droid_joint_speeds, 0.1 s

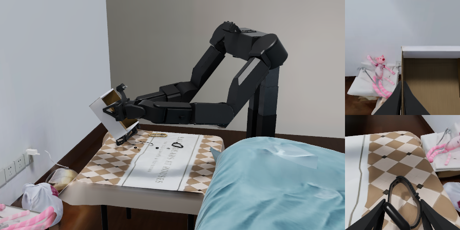R joints -36 9 17 -52 -13 39 28, 602 -70 69, 57 61 -56, 73 -68 0, 50. L joints 52 -13 -16 49 29 -35 -19, 708 135 285, 77 -62 -14, -62 -79 3, 3. Camera 977 1693 832, -32 -88 -34, -94 34 0

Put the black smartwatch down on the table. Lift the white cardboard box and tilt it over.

[0.00, 0.00, 0.00, 0.00, 0.00, 0.00, 0.00, 0.56, 0.11, -0.01, 0.00, -0.21, 0.00, -0.18, 0.37, 0.99]
